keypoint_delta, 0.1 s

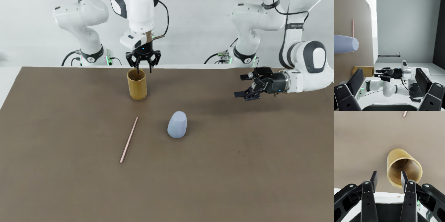R -81 720 733, -1 100 -1, -99 -1 -12, 48. L 263 634 569, -99 0 -14, 0 -100 0, 88. Camera 876, 2 81 59, 100 -2 0

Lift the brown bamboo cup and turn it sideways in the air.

R497504505501498505510502504 L500500500
